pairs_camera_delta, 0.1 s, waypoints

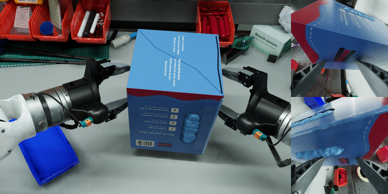R 158 -19 608, -68 -44 59, 3 -82 -58, 76. L -34 -33 620, 80 -31 50, -4 82 58, 75. Camera 658, 0 -63 -77

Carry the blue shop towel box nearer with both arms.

R: position x=-44 y=+24 z=-25 rotation rx=+0.6 ry=-3.7 rz=-1.4 | L: position x=+5 y=+28 z=-28 rotation rx=+0.3 ry=+3.8 rz=+2.9 grip=+1
